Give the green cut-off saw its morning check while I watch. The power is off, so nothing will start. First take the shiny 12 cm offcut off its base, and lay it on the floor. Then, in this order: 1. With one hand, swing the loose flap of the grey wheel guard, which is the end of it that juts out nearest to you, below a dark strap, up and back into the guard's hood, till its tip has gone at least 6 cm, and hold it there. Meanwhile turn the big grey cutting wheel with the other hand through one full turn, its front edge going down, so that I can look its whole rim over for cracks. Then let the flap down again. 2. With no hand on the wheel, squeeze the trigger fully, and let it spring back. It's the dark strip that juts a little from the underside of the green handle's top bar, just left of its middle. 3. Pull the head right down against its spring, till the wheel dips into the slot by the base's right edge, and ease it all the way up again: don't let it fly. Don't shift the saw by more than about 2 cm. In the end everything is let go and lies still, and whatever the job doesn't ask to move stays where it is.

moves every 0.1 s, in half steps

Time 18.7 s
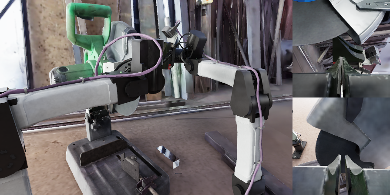C520 R498532432404495471471501596007 L497529411471500596500400500000

L497500520
L492500537
L485492546
L481484547
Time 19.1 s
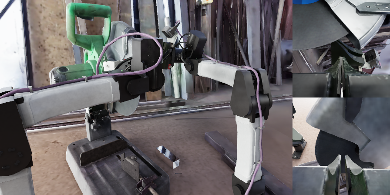C520 R498533432404495471471501596007 L496528415470499595499400499000

L483474537
L488472530497508503500
L488478528495508505500
L489484530494506507500
